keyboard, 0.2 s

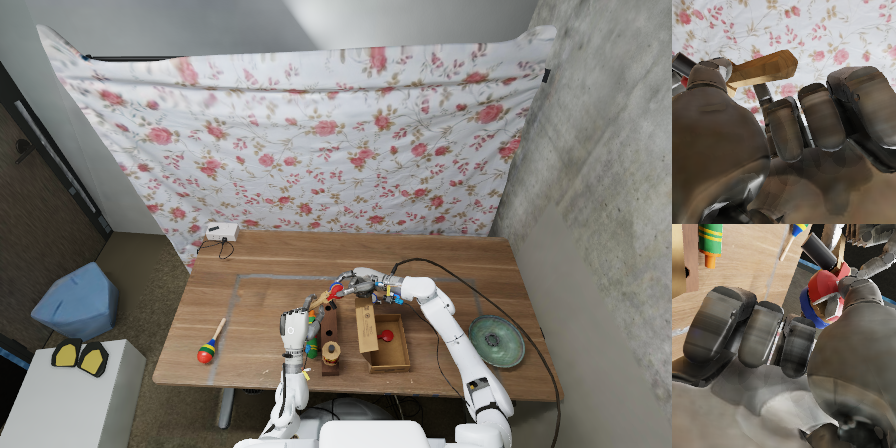R 11 1025 618, -84 30 -45, 25 -51 -82, 31, tips -58 -142 234, -56 -183 235, -29 -144 135, -8 -146 131, 11 -151 124. L -55 1044 586, 32 39 86, -52 -69 50, 27, tips -67 147 223, -67 183 223, -32 151 125, -12 153 123, 9 160 116. Camera 1332, 0 75 67, 100 0 0

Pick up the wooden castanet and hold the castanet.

R> f1 x31 L> r1 z5 thumb 0 -1 0
